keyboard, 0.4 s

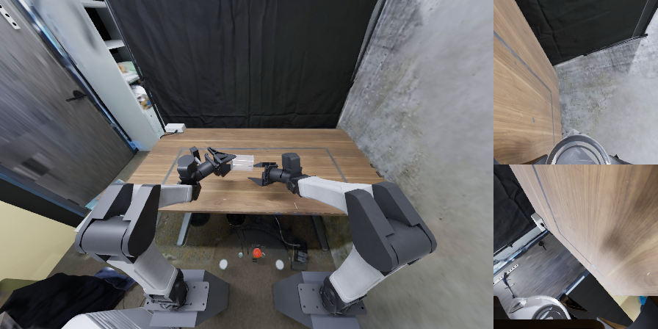R 12 478 403, -75 41 52, -7 73 -68, 50. L -64 438 429, 72 -1 69, 13 -98 -15, 65. Camera 642, -1 73 69, 100 1 0

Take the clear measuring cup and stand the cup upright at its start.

R> d1 w1 L> x10
